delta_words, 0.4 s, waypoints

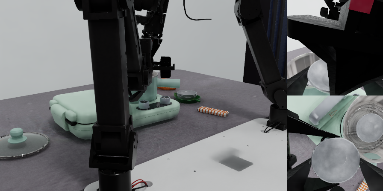R 13 157 949, -18 98 3, 11 -1 99, 79. L 9 170 945, 12 4 99, 99 -1 -12, 77. Camera 361, 0 27 96, 100 0 0

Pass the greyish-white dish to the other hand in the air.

R right 1 up 1 near 1 open 8 L up 1 tipaway 0 close 12
